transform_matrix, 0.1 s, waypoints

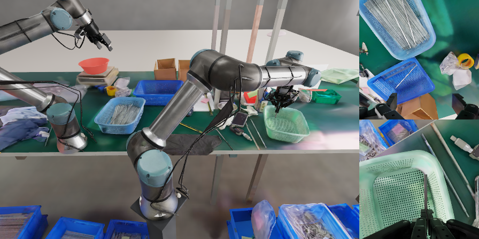R 762 -551 138, 0 0 -100, -9 100 0, 4. L 373 368 426, 49 0 -87, -2 100 -2, 87. Camera -325 -636 706, 68 48 -56, 57 -82 0
right matrix: -0.996 -0.094 0.002 0.762 -0.094 0.996 -0.002 -0.551 -0.002 -0.002 -1.000 0.138; gripper: 0.004
left matrix: -0.872 -0.025 0.488 0.373 -0.031 1.000 -0.005 0.368 -0.488 -0.019 -0.873 0.426; gripper: 0.087

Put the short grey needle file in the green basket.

right matrix: -0.963 -0.271 0.003 0.809 -0.271 0.963 -0.002 -0.613 -0.002 -0.003 -1.000 0.113; gripper: 0.000
